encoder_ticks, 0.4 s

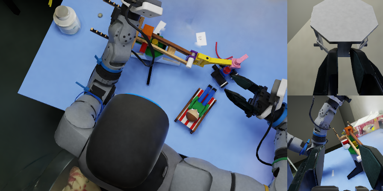R joints -26 -84 44 5 104 -8 81, 244 -159 254, 20 97 14, 92 -14 -36, 45. L joints -46 11 -1 -18 40 20 -10, 395 105 393, 83 -13 55, 28 -75 -60, 16. Camera -14 -32 1008, 20 8 -98, 36 -93 0
1750,1093,2543,2108,3227,1954,2973,45,1525,2179,2040,1849,2503,2276,1929,16

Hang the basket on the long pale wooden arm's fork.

1784,1113,2471,2111,3193,1987,2967,45,1737,2190,1951,1726,2417,2128,1864,0
